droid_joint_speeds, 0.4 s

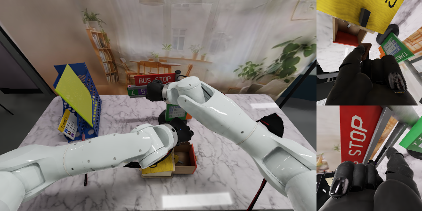R joints -39 -63 35 -89 -128 -38 -7, 599 -8 271, 63 -9 -77, -25 -97 -8, 54, tips 4 -103 205, 11 -173 203, -3 -121 122, 12 -123 89, 27 -118 103. L joints 40 -64 -11 -113 56 21 -45, 374 -106 185, -4 -28 -96, 91 -41 8, 7, tips -3 132 210, -14 145 195, -22 118 121, -8 119 114, 8 117 107. Camera 90 -12 704, 68 0 -73, 0 -100 0

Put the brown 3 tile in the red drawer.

[0.00, 0.00, 0.00, 0.00, 0.00, 0.00, 0.00, 0.38, 0.000, 0.000, 0.000, 0.000, 0.000, 0.000, 0.000, 0.000, 0.000, 0.000, 0.000, 0.000, 0.000, 0.000, 0.000, 0.06, -0.13, 0.14, 0.24, 0.05, -0.04, 0.10, 1.00, 0.000, 0.000, 0.000, 0.000, 0.000, 0.000, 0.000, 0.000, 0.000, 0.000, 0.000, 0.000, 0.000, 0.000, 0.000]
